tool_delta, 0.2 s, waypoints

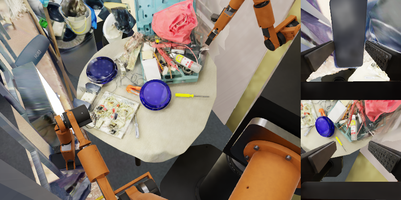R 273 858 838, -19 97 14, 59 0 81, 73. L -317 1042 348, -13 99 -1, -17 -2 99, 70. Camera 1202, 0 86 52, 100 0 0

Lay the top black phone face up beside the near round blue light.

R500500500 L500500500501500500484
